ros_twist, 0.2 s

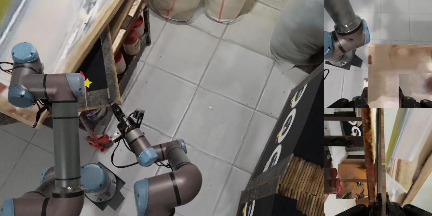R 293 454 746, 31 95 -1, 0 1 100, 6. L 82 574 938, -19 -4 -98, -25 97 1, 48. Camera -40 -90 2234, 28 22 -93, 62 -79 0

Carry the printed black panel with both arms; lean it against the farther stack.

right_twist: {linear: {x: -0.019, y: -0.051, z: 0.016}, angular: {x: 0.00, y: 0.00, z: -0.07}}
right_gripper: {position: 0.000}
left_twist: {linear: {x: 0.000, y: 0.000, z: 0.000}, angular: {x: 0.00, y: 0.00, z: 0.00}}
left_gripper: {position: 0.030}
